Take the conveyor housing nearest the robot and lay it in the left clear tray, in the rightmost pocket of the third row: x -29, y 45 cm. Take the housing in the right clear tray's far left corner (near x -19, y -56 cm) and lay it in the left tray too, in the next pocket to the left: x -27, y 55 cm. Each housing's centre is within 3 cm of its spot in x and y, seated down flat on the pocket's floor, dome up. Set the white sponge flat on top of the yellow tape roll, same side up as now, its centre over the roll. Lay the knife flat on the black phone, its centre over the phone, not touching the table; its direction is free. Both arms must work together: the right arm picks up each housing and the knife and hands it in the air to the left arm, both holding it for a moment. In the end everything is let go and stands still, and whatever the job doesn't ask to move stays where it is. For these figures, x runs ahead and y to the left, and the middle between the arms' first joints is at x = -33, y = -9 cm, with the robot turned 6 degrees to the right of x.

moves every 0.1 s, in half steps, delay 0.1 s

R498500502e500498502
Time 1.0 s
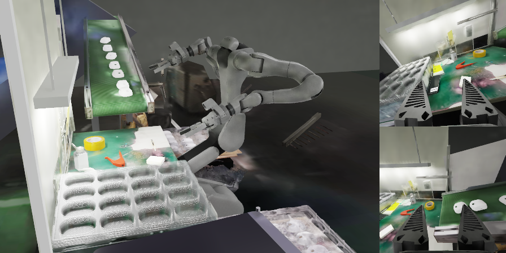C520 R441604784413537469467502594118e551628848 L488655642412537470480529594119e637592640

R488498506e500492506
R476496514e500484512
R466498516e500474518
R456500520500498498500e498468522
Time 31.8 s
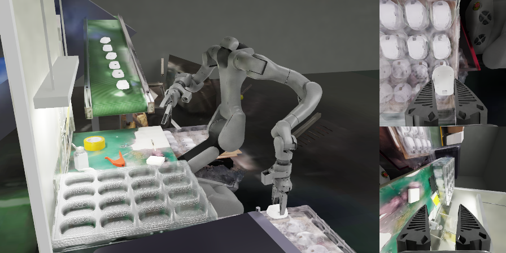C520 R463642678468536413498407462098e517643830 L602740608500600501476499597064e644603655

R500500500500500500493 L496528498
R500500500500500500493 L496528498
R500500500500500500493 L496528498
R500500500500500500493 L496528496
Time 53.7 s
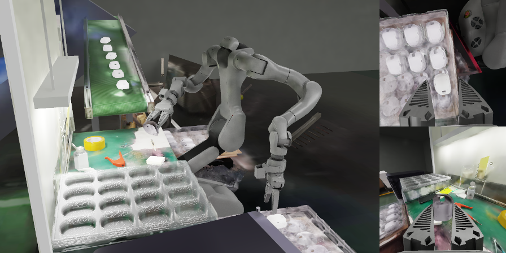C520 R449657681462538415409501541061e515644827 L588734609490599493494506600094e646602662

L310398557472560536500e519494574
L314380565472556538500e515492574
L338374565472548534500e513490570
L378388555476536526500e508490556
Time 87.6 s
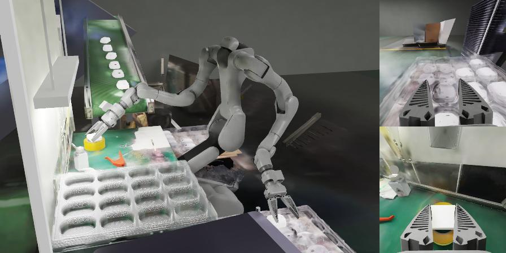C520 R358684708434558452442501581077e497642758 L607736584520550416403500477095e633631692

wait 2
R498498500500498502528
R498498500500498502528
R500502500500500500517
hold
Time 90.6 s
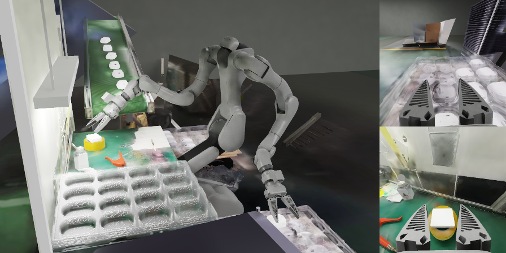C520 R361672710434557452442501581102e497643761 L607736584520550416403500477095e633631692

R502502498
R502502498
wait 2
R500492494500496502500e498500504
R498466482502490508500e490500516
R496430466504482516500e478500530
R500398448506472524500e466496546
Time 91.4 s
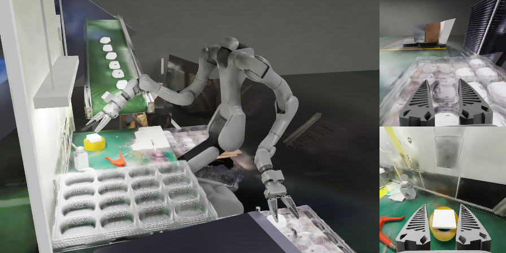C520 R362667706435555448436497577102e494643765 L607736584520550416403500477095e633631692

R514386438510464528500e456492562
R539394432514456528500e449486574
R562416434520450526500e447478586
R588450445526448522500e445470598
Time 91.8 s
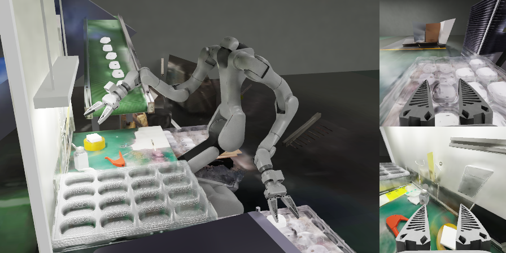C520 R372649690445550433417479552102e487640779 L607736584520550416403500477095e633631692

R608492469532446514500e449462606
R622532501536448506500e455452610
R630564535538452498500e465446614
R633588569538456490500e475440614
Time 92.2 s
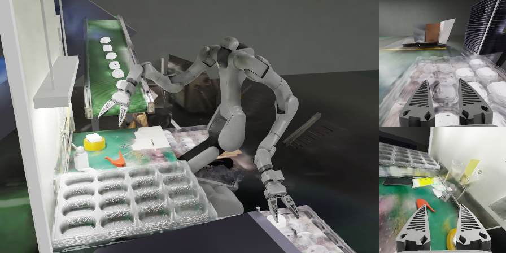C520 R401657686471566430405469510102e479633799 L607736584520550416403500477095e633631692

R629596601538462484500e485436612
R621594621536470480500e495436602
R613580629532478478500e503438592
R599562623528484478500e509444578
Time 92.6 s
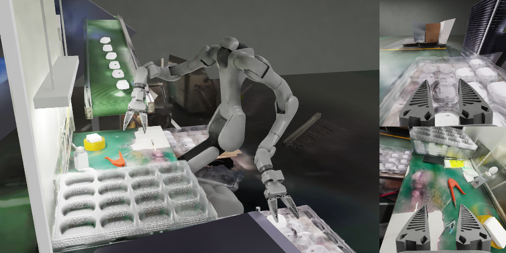C520 R426676704496582443403483483102e477623817 L607736584520550416403500477095e633631692

R583544607522490480500e512452562
R559526578514494484500e512464544
R536512548508496490500e508478528
R512500518e504490510
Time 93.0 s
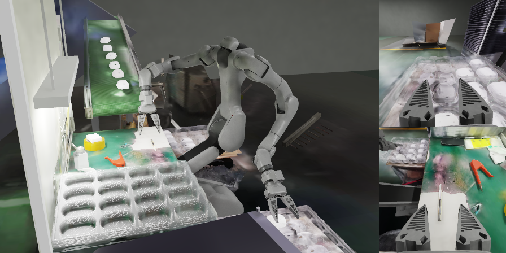C520 R443686724512589457403501475102e479615828 L607736584520550416403500477095e633631692

R504496500
R502498496
R502498496
R500496496
R500496496
R502498496
R502498496
R500498496
R500498496
R502498496
R502498496
R500498496
R500498496
R502500496498500500495 L500500500500500500495
R502504494498500500495 L500500500500500500495
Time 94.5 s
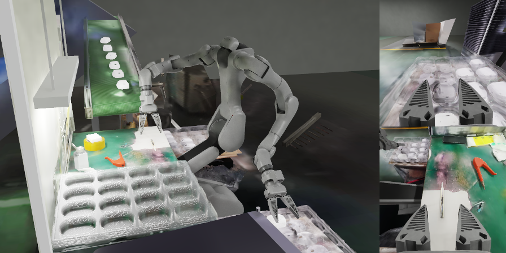C520 R443685725512589457403501475102e479614829 L607736584520550416403500477094e633631692

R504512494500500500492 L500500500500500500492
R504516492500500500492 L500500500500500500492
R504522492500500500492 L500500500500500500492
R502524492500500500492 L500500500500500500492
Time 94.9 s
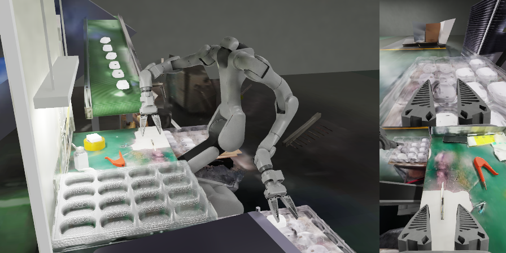C520 R444688724512589457403501475088e480615829 L607736584520550416403500477081e633631692

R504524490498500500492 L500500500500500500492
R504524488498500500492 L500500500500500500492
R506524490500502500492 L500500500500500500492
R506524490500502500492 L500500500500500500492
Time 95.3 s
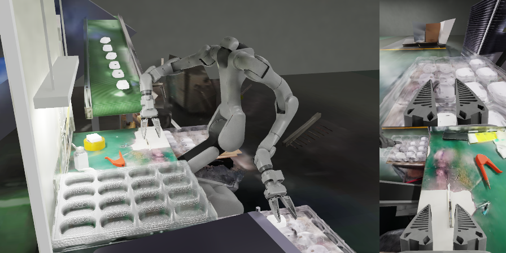C520 R444693722512589457403501476075e481617828 L607736584520550416403500477067e633631692

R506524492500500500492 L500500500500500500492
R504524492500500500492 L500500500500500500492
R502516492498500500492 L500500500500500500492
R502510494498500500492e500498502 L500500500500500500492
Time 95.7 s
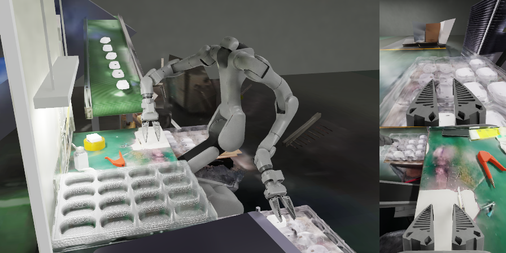C520 R445697721511589457403501476063e481619827 L607736584520550416403500477056e633631692

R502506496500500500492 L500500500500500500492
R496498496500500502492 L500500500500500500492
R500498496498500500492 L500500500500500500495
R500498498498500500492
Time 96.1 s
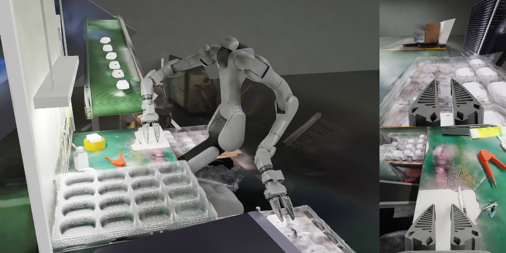C520 R445698721511589457403501476048e481619827 L607736584520550416403500477043e633631692

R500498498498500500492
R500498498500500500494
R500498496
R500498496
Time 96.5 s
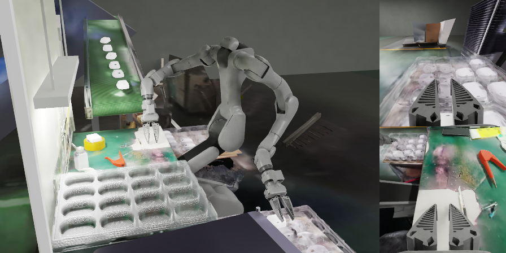C520 R445698721511589457403501477039e481619827 L607736584520550416403500477043e633631692

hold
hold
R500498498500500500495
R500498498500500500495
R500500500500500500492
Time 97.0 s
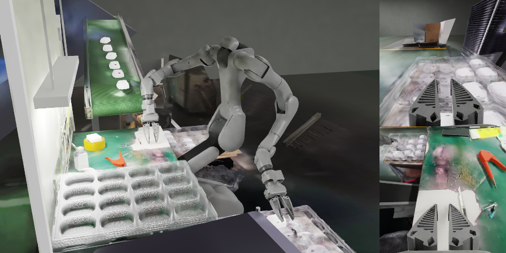C520 R445698721511589457403501477034e481619827 L607735584520550416403500477043e633631692

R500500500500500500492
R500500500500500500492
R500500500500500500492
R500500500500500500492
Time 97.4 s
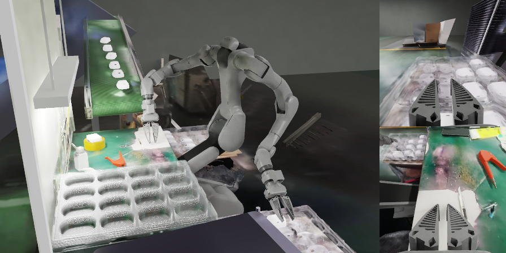C520 R445698721511589457403501477023e481619827 L607736584520550416403500477043e633631692

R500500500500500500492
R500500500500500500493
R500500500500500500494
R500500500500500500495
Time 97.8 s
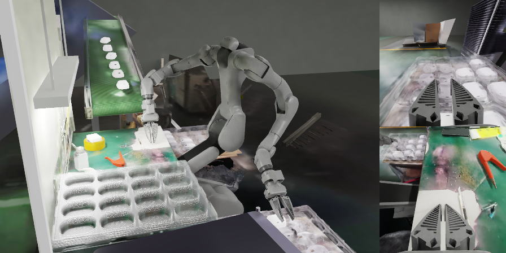C520 R445698721511589457403501477009e481619827 L607735584520550416403500477043e633631692

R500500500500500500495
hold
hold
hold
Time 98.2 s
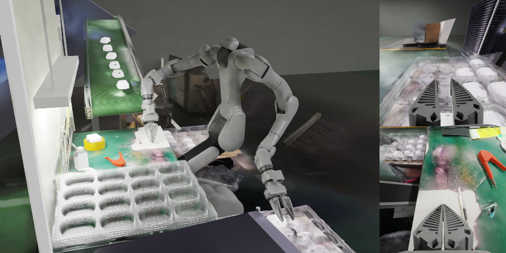C520 R445698721511589457403501477000e481619827 L607736584520550416403500477043e633631692

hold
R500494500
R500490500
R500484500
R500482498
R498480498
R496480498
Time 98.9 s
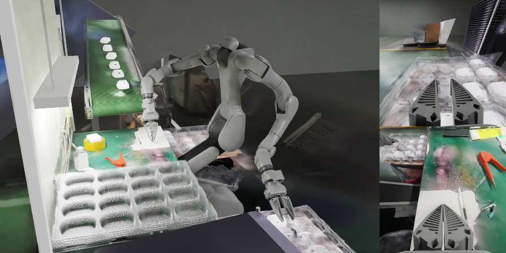C520 R446695721512590457403501476000e480618827 L607736584520550416403500477043e633631692

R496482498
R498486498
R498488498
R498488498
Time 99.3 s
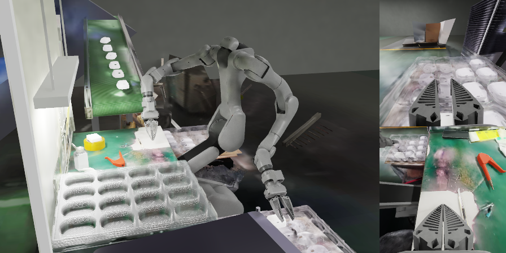C520 R446694721511590457403501476000e480617827 L607736584520550416403500477043e633631692

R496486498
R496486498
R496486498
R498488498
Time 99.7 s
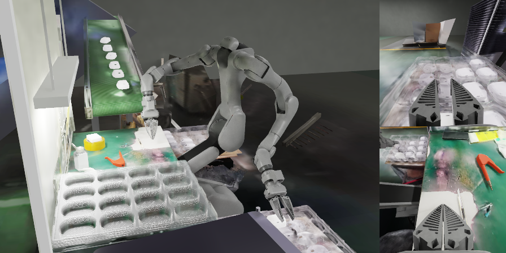C520 R446692721511590457403501476000e480617827 L607736584520550416403500477043e633631692

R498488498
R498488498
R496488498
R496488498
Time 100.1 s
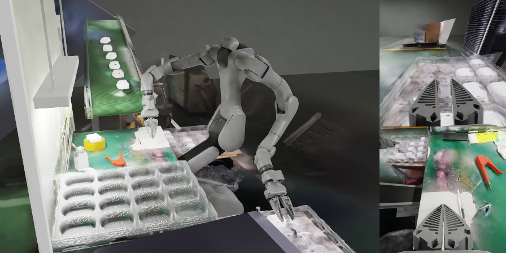C520 R446691721511590457403501476000e479616827 L607736584520550416403500477043e633631692

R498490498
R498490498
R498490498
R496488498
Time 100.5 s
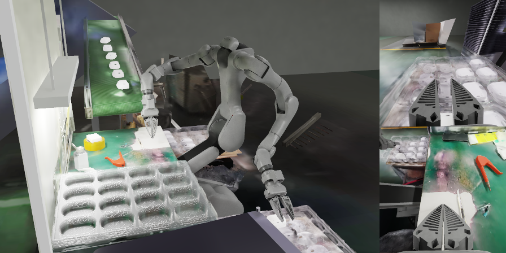C520 R446690721511590457403501476000e479616827 L607735584520550416403500477043e633631692

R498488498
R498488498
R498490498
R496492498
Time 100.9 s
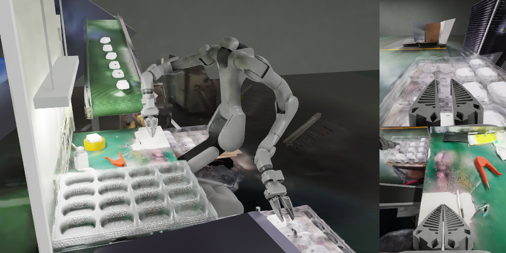C520 R446689721511590457403501476000e479616827 L607736584520550416403500477043e633631692

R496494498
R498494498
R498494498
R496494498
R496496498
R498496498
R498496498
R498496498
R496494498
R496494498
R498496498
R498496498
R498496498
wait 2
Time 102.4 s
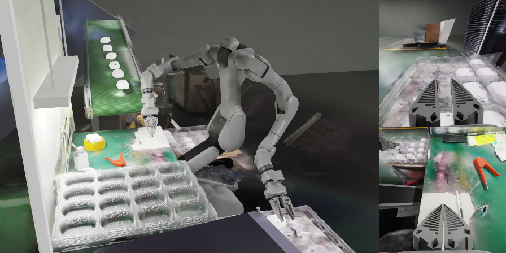C520 R445688721511589457403501476000e479615827 L607735584520550416403500477043e633631692

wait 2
R492500502498500500540
R484498506498500500540
R478498510500502500527
R474498510502502500506
R472496510
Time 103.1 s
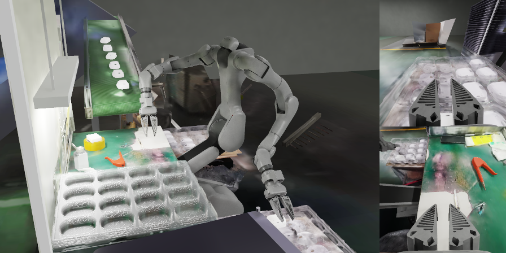C520 R441687722511589456403501478039e478615827 L607735584520550416403500477043e633631692

R476498508
R478500510500502500500
R478502510
R480502510
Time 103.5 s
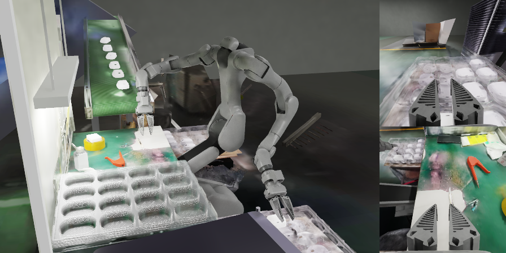C520 R437686724511589456402501479039e477614827 L607735584520550416403500477043e633631692

R480500508e494486504
R482502508e494484504
R480494506
R484498504
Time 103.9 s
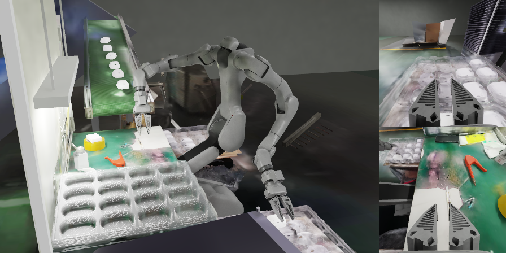C520 R433686725511589456402501479039e476612827 L607735584520550416403500477043e633631692

R490502506500502500500
R492504506
R492504506
R490502504
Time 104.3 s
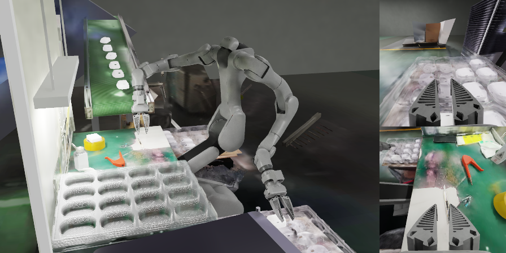C520 R431686726510589456402501480039e476611827 L607735584520550416403500477043e633631692

R492502504
R492502504e494486502
R494504504e494486502
R486496504
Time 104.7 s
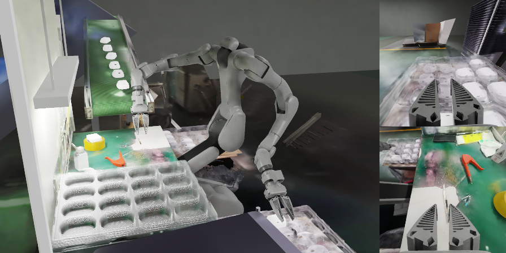C520 R429685727510589456402501480039e475610827 L607735584520550416403500477043e633631692

R492500504
R496504504
R498504504
R500506502
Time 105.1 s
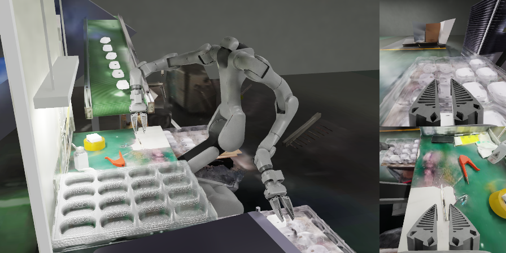C520 R427685727510589455402501480039e475609827 L607735584520550416403500477043e633631692

R500506502
R500506504
R498506504502502500500
R498506504e496488504
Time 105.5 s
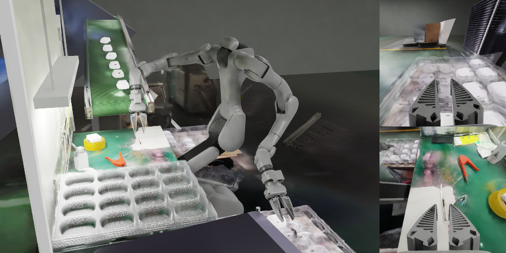C520 R427685727510589455402501480039e475609827 L608735584520550416403500477043e633631692

R496506504e496488504
R490496502
R494500502
R498504504
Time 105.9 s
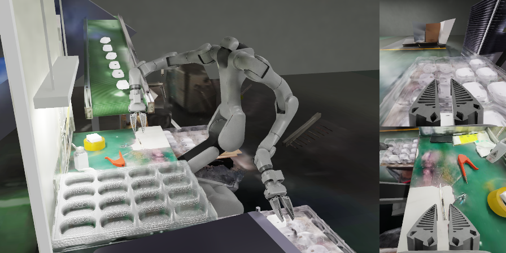C520 R425684728509589456402501481039e474607827 L608735584520550416403500477043e633631692

R498506504
R500506504
R502506502
R504506502
